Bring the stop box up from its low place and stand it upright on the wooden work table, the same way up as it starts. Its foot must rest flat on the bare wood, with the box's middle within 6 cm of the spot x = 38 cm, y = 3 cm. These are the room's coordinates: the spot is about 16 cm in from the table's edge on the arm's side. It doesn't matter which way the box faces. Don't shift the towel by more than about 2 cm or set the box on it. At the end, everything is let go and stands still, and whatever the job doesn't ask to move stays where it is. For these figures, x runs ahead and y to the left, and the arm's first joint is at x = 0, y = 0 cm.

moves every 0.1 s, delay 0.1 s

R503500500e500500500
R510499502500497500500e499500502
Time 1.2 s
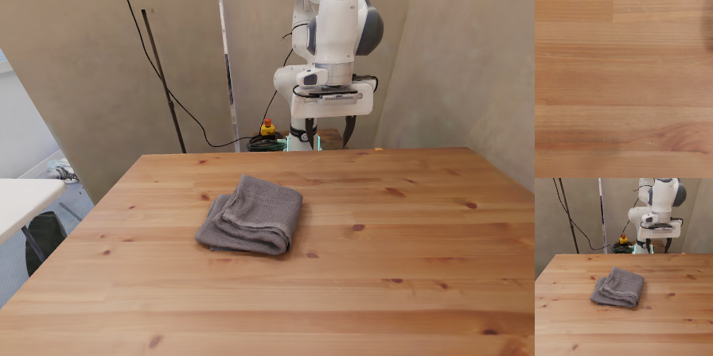C535 R539583398502600493400502499080e537480517

R522499504500494500500e499501504
R537498508500490500500e498501507
R551496514501485499500e497502510
R564495521501481499500e495503514
R574493530501478498500e493504518
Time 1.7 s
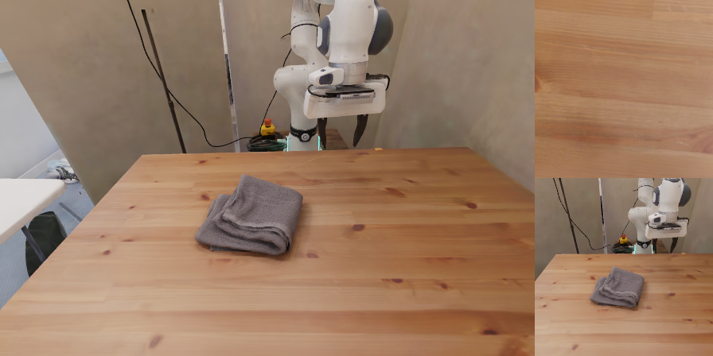C535 R549583400502600493401502489080e536480517

R582491540501474498500e490505523
R587490552501471498500e486506526
R589490564501468499500e482507527
R589490576501465499500e478508528
R586491589502463499500e474509527
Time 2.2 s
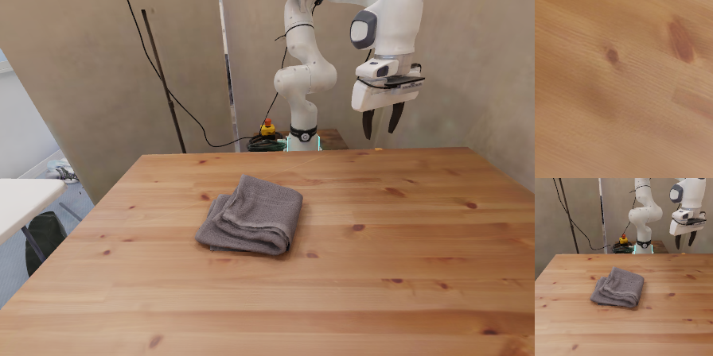C535 R583581415505600496410503456080e532481522

R580492600502461500500e469510525
R571492611502459500500e463511522
R561493622501457500500e458512519
R548494631501455500500e453514515
R532496637501454501500e449515510
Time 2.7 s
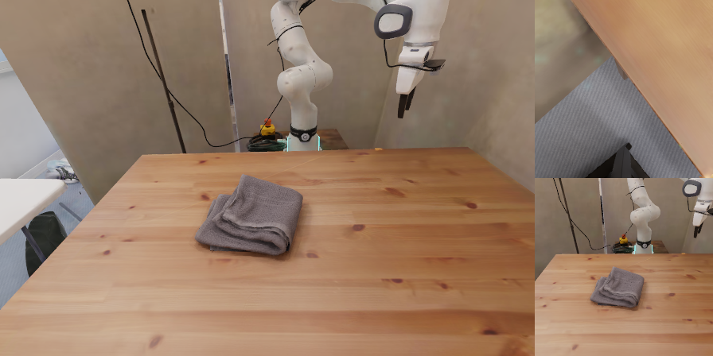C535 R614579455505600501444504417080e521484527

R515497640500453501500e445517504
R497498641500452501500e443518496
R480500638500451501500e441519489
R463501633500451501500e441521481
R447503625499451501500e442522473
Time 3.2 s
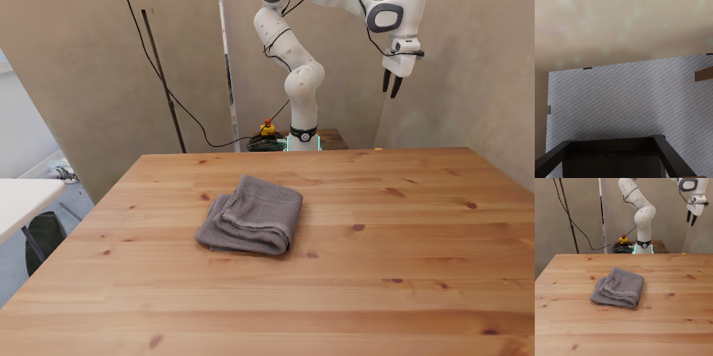C535 R620580510501600503503503400080e504488525

R433504615499451501500e444523464
R421506603498452501500e448524457
R412507589498453501500e453525450
R405509575498453501500e459526445
R401509560498454501500e465526440
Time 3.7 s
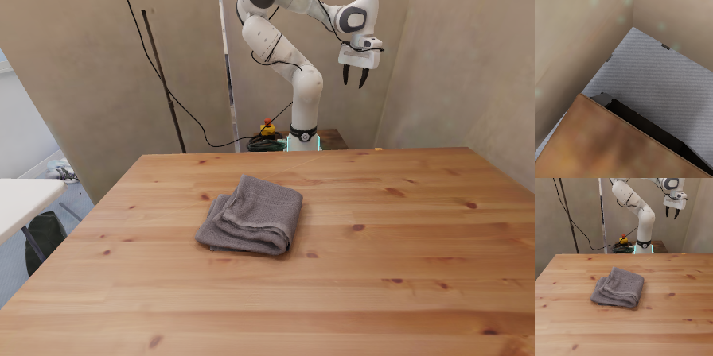C535 R593582554496600500561502421080e487495510

R399510545498455501500e472527436
R400511532498457500500e479528433
R402511519498459500500e486528432
R407512508498460499500e492528433
R413512499498462499500e499528435
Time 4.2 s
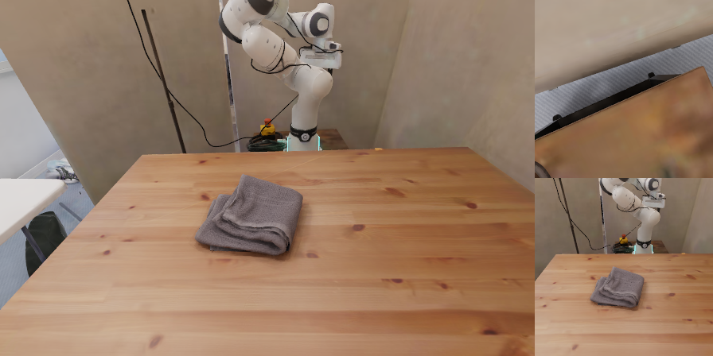C535 R555586572496600493594502467080e481502486

R420511491498464499500e504527438
R428511485498467499500e509526442
R436510481498470499500e512525446
R444510479499472499500e514524451
R452509478499475500500e515523456
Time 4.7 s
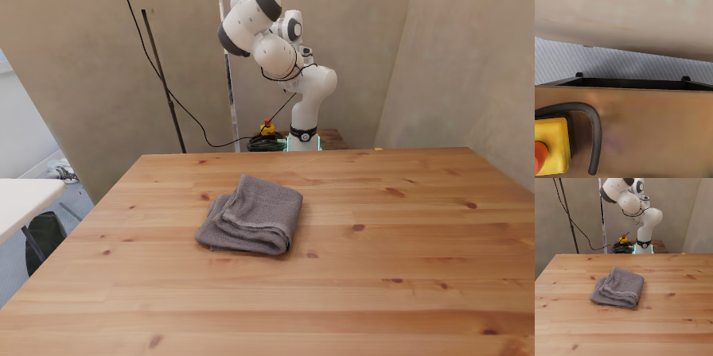C535 R525591569501599488599500510080e485509465

R459508478499478500500e515521461
R467507479499481500500e514519467
R474506482500484500500e512518473
R481505486500488500500e509516478
R488503490500492500500e505513484
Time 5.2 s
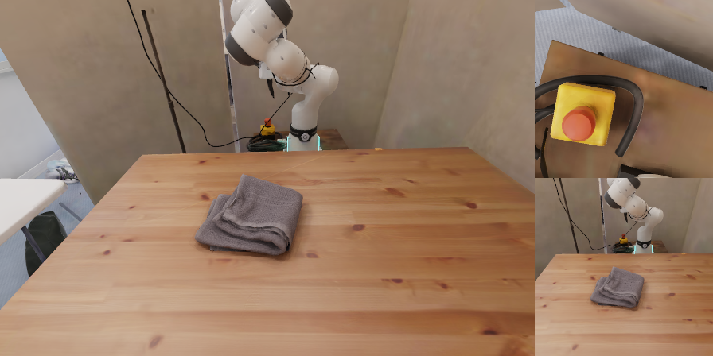C535 R510594562505599486594500535080e492513453

R494502493500495500500e501511490
R497501496
R498500497
R498500498
R498500498
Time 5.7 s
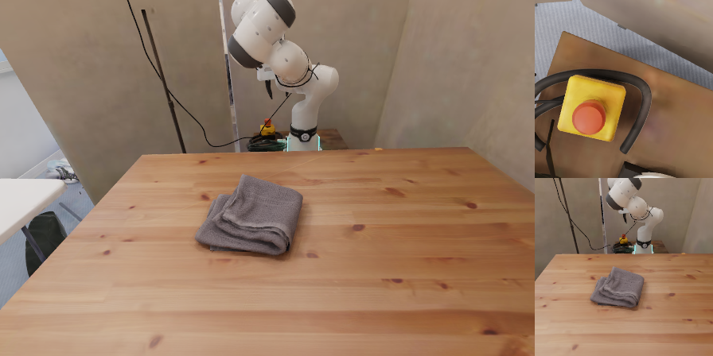C535 R508594560506599486592500540080e493514450

R499500498
hold
hold
hold
hold
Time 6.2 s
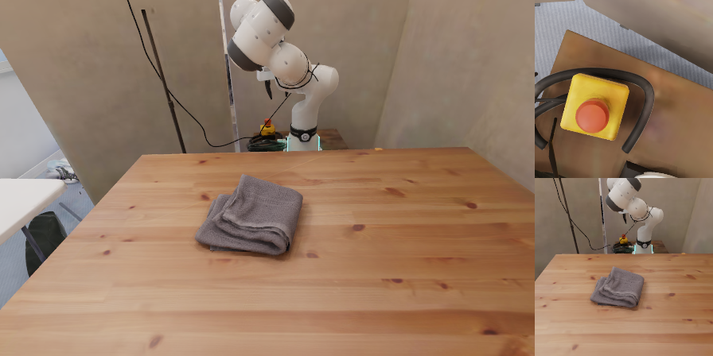C535 R508594559506599487591500541080e493516449

hold
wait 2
R493505500499501500500
R485510499499502500500
R476519497498504499500e484513503
R470525496497505499500e481516504
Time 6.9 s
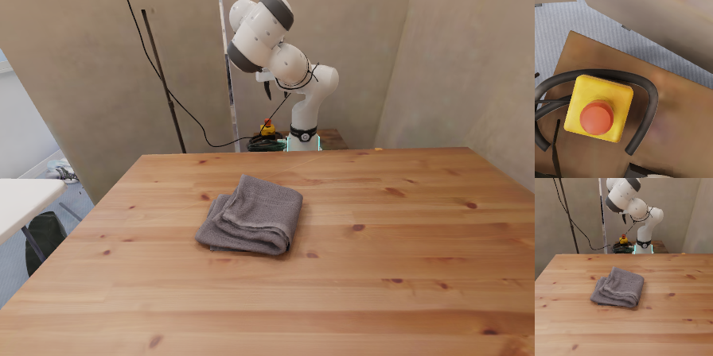C535 R505596559505599487591501541080e492517449

R469536496497506497500
R469541498497507496500
R475546499498506497500
R480549502499505498500e482506514
R486545504500504499500e483503515
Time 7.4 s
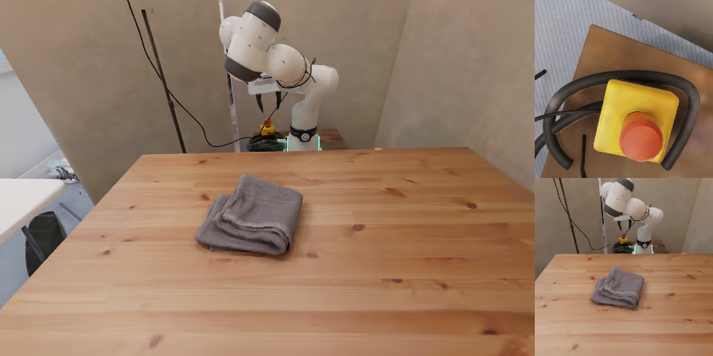C535 R495612556506598482593501537080e486522451

R492541506501503499500
R495531507
R495523506
R495513505
R494507505
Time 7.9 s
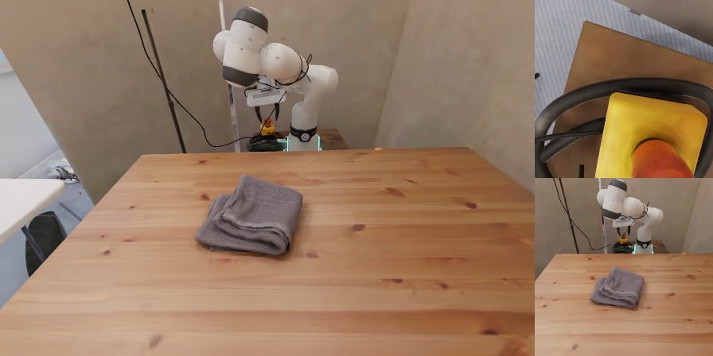C535 R494625556508598481594499533080e480525454

R494503505
R494501504
R494501504
R495501504
R495501503
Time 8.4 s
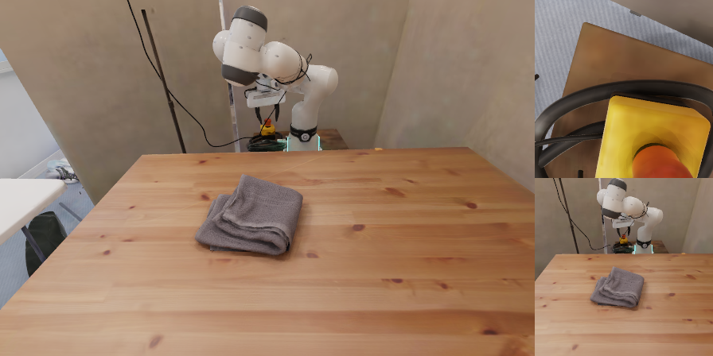C535 R494626557507598482594499534080e480525455

R495501502
R496500501
hold
hold
hold
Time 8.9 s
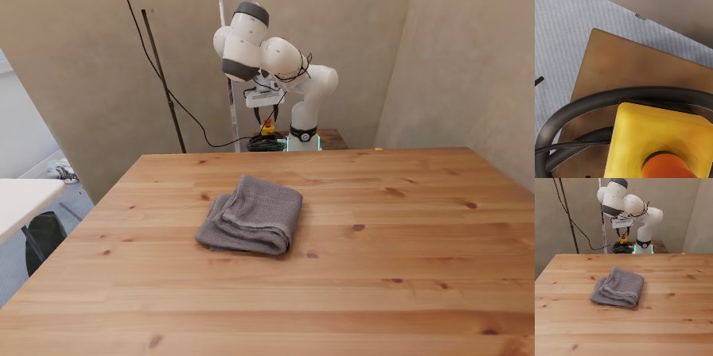C535 R492627557506598482594501534080e480522456

R502499500
R502499500
R502499500
R502499500
R502499500
R502499500
R502499500
R502499500500500499460
R502499500500500499460
R502499500500500499460
R501500500500500500460
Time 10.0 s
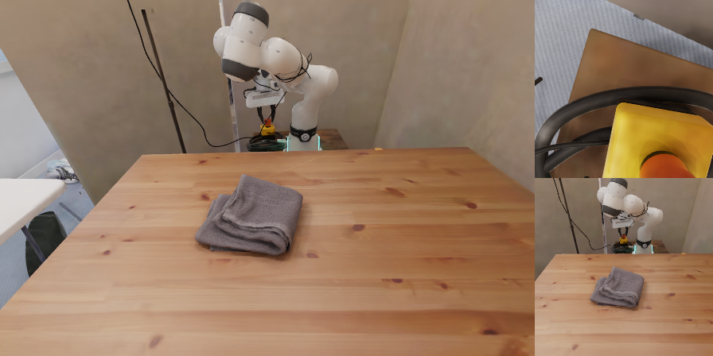C535 R492626557506598482594500534042e480522456

R500500499499500500464
R500500499499500500464
R500500499499500500464
R500493499
R500487499
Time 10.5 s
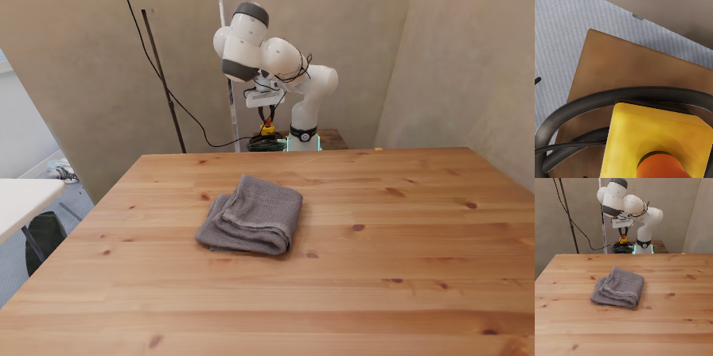C535 R493626557507598482594500534037e480522456

R500475500
R498465500
R498454501e506512484
R498447500501501502490e505516483
R506439502501503501490
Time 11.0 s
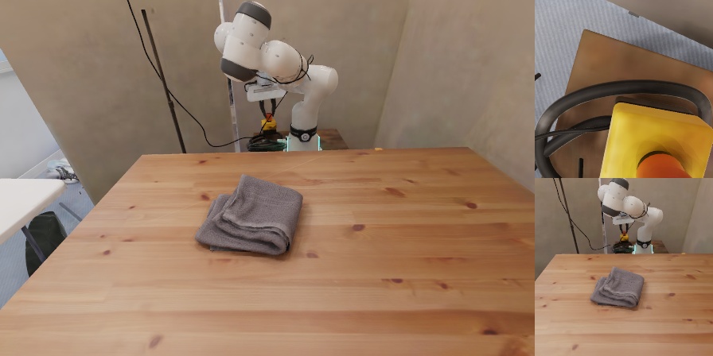C535 R495617558507598481594500533037e481522455

R514433504502504501490
R531435508501509501490
R544438512501513501490e482498522
R559449513500518502490e475492537
R568458513499521502490
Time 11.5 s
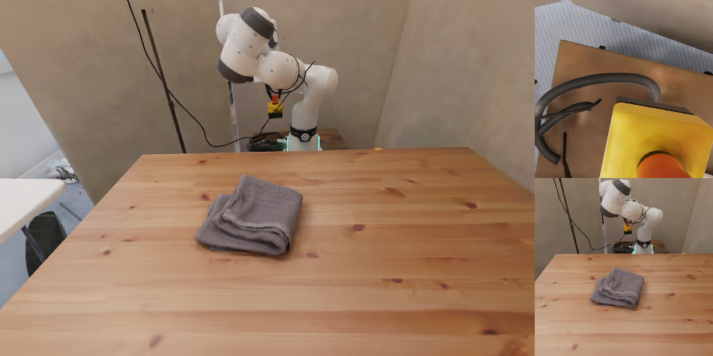C535 R506595561507598482597498523037e479524456

R574467509499523503490
R576472505499525504490
R575476499499527504490
R574478495499528505490
R571480491500529505490
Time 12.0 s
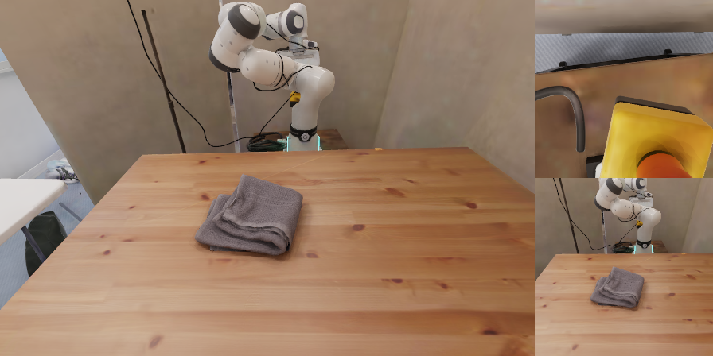C535 R536584563502598481599496487037e470520475

R570482489500530505490
R568484485501531504490
R567485482501531503490
R565486477502531503490
R563487473502532502490
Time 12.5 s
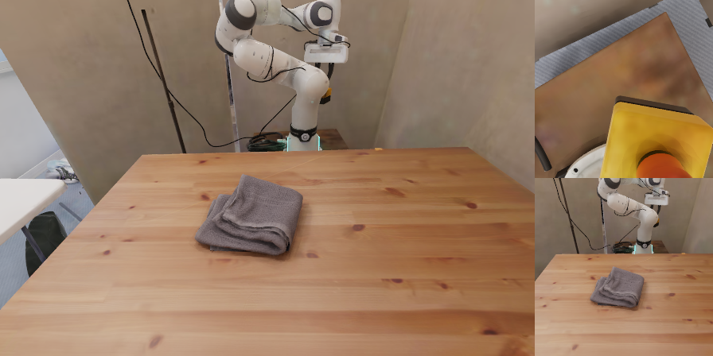C535 R564578554492598482586497449037e470511499

R559487467502532502490
R556488462502532502490
R552489457502532502490
R549489453502532502490
R545490448502532502490
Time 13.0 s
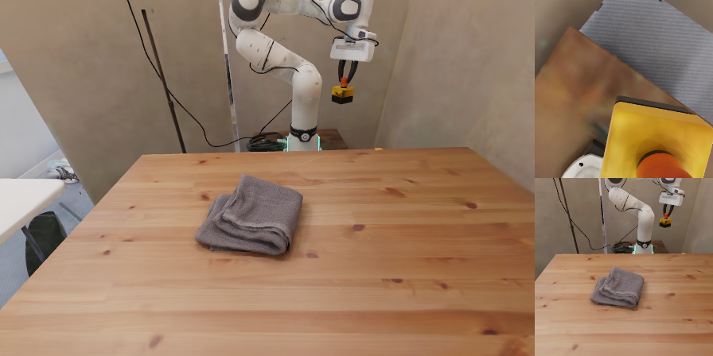C535 R585574537486598487556498417037e478503516

R541491445502533502490
R536492441503533501490
R532492438503532501490
R525493435502532501490
R521494433502532501490
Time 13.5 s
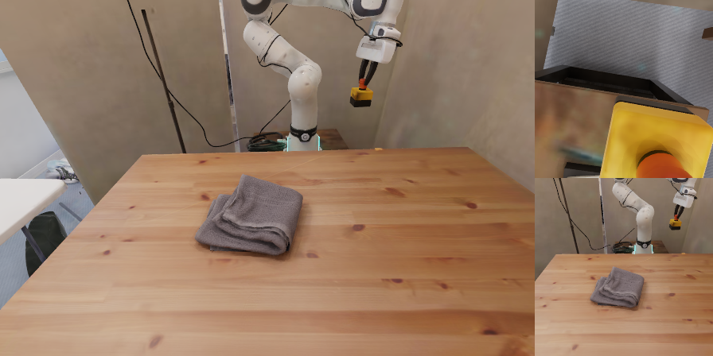C535 R597570513482598495515498401037e490496527

R514495430502532501490
R510495428502532500490
R503496426502533500490
R499496425502533500490
R491497424502532500490
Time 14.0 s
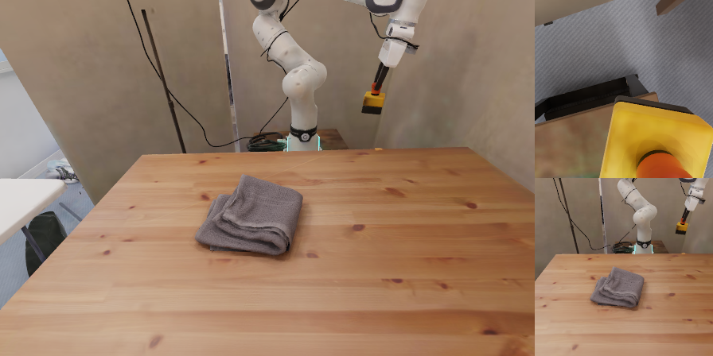C535 R599568484482598504472498404037e502491531

R487498424502532500490
R480499425502532500490
R476500425502532500490
R470501427502531500490
R466502428502530500490
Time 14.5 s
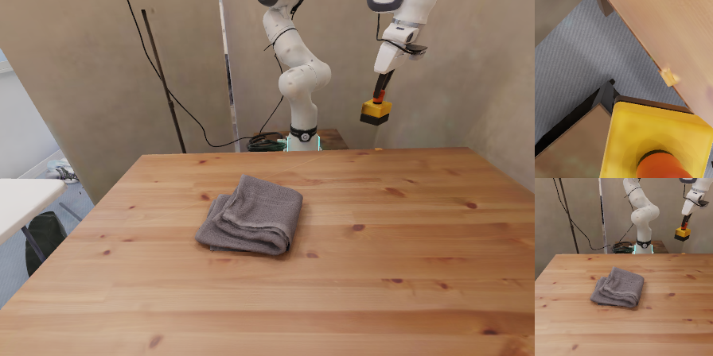C535 R588566454486598511434499425037e512486529

R461503431502529500490
R457504434502528500490
R452506437502528500490
R449507440501527500490
R450509447501525500490
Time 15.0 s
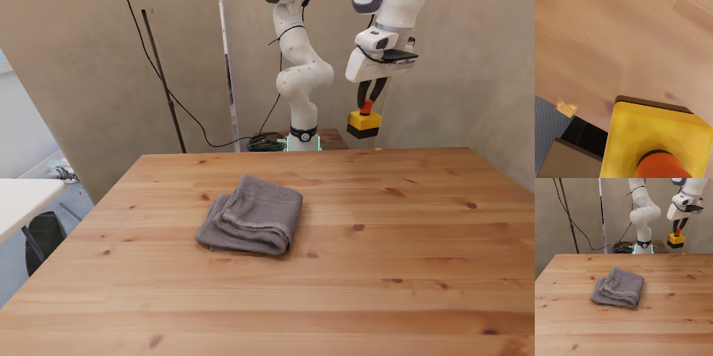C535 R569566429492598516410500456037e520483524

R451510453501522500490
R457514461501519500490
R462517467501516500490
R473522475501512500490
R481526480501509500490
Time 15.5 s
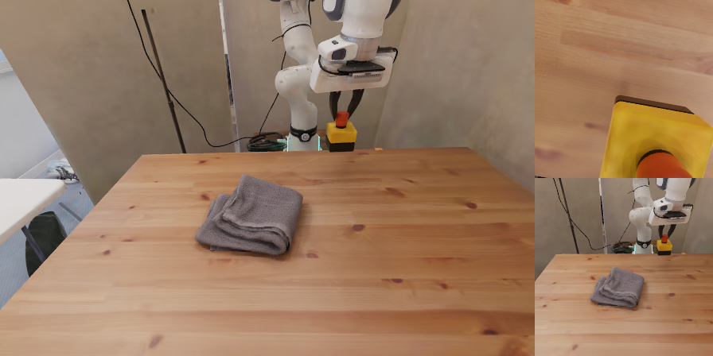C535 R548569414497598518401500483037e523481517

R492527487501505500490
R499526491
R503520495
R505515498
R505511499
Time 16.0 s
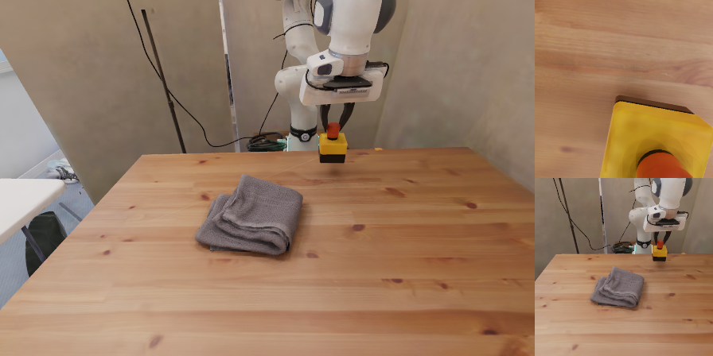C535 R543575410498598519401500490037e524480512

R505509500
R505508500
R505508500
R505507500
R505505500
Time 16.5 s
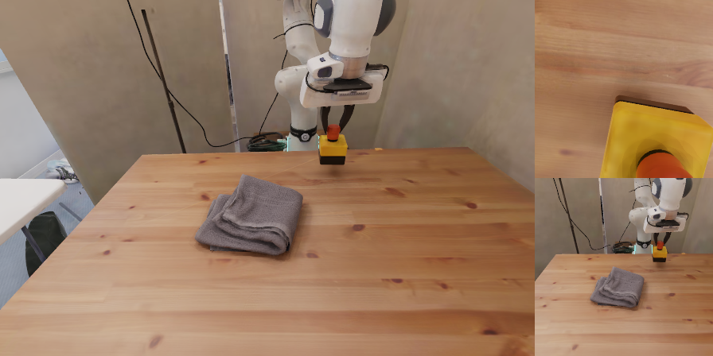C535 R543577410498598519401500490037e525480512

R504503500
R504501500
R502500500
hold
hold
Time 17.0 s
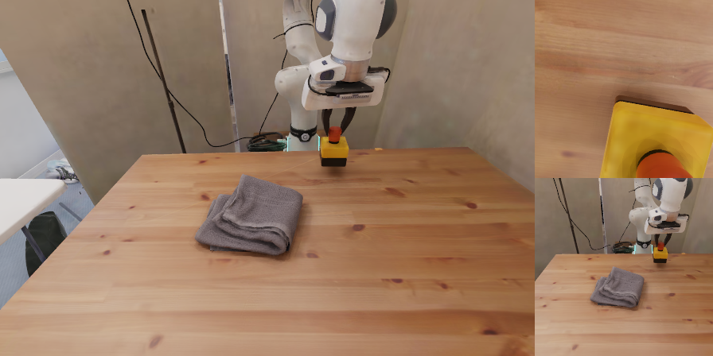C535 R544578410498598519401500489037e525480511

hold
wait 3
R501504500
R501510500
R501517500
R500522501
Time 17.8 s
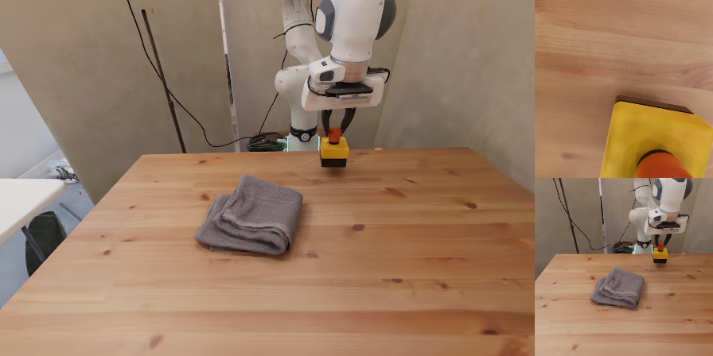C535 R544579410498598518401500489037e525480511

R500522501
R500520501
R500515501
R500512500
R500507500
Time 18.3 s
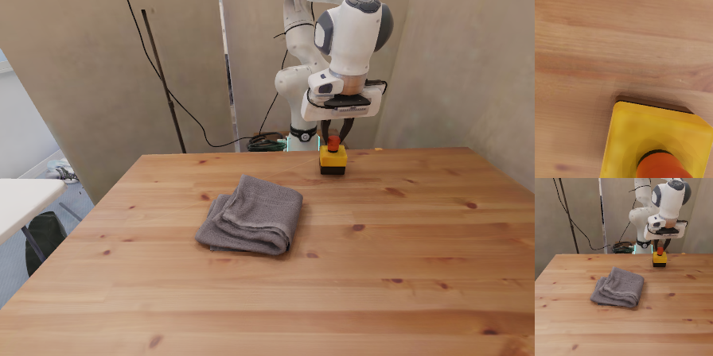C535 R544586410498598519401500489037e525480509

R500504500
R500503501
R500503501
R500503501
R500503501
R500503501
R500503501
R500503501
R500503501
R500503501
R500503501
R500503501
R500503501501500500519
R500503501501500500519
R500503501501500500516
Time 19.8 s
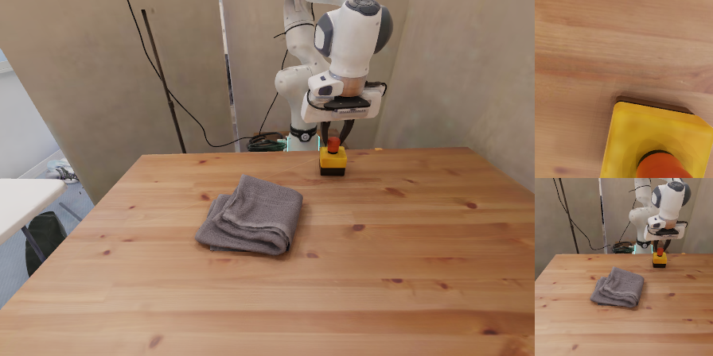C535 R544587410498598519401500489045e525480508

hold
R500495498
R500494498
R500494498
R500486498500500500524
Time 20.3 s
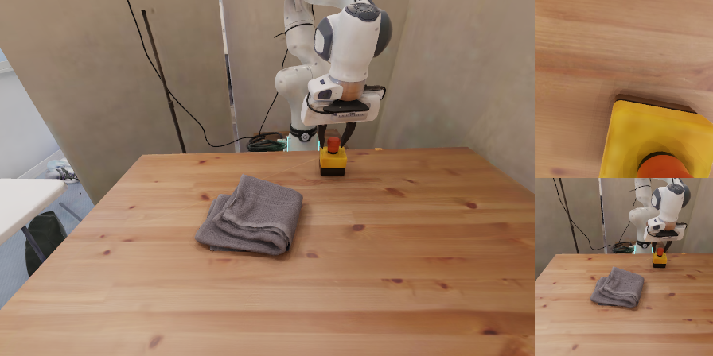C535 R544588410498598519401500489055e526480508

R500480499500500500524
R500466501500500500513
R500454505
R500446506
R501442507
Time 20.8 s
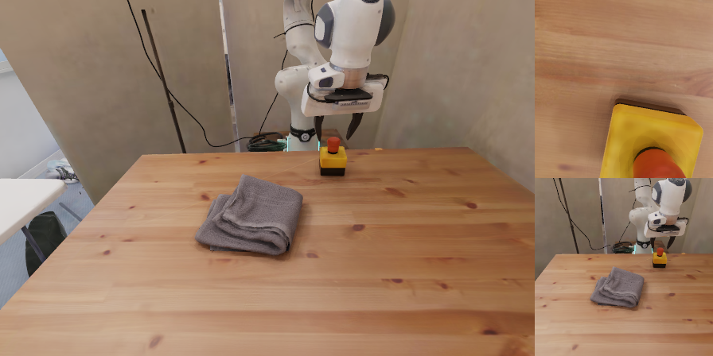C535 R544580408498598518401500489078e525480510

R501450507
R501459506
R501475506503500501500
R501487506503500501500
R501495506503500501500
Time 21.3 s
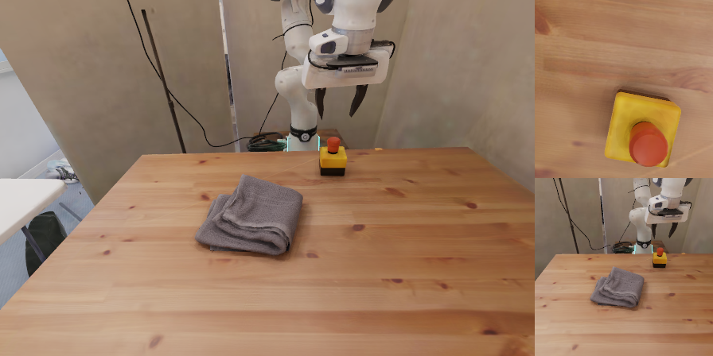C535 R544564408499599516401501489078e523480514

R501498506503500501500
R501498506503500501500
R500498506503500501500
R500498504
R500498502
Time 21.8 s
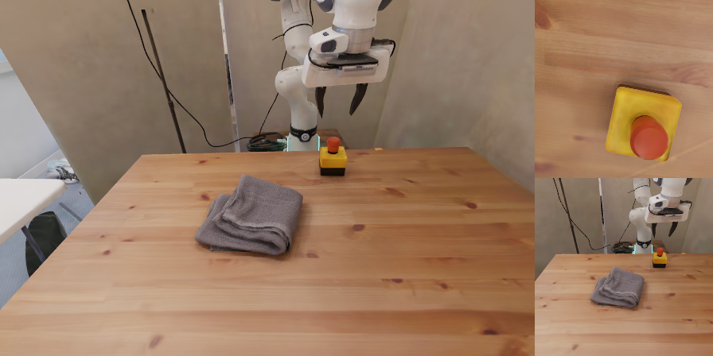C535 R544564409499598518401501489078e523480514

hold
hold
hold
hold
hold
hold
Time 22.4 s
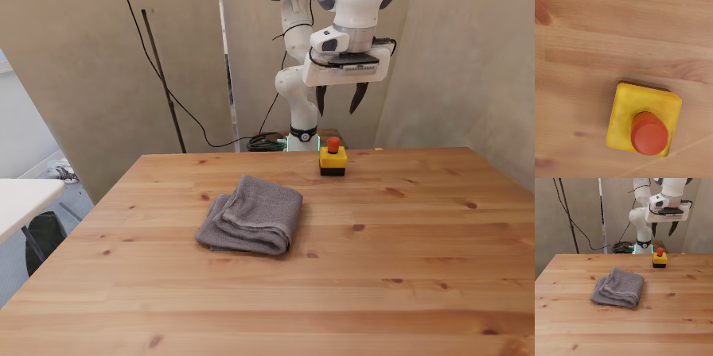C535 R544563410498598519401501488078e523480514

hold
hold
hold
hold
hold
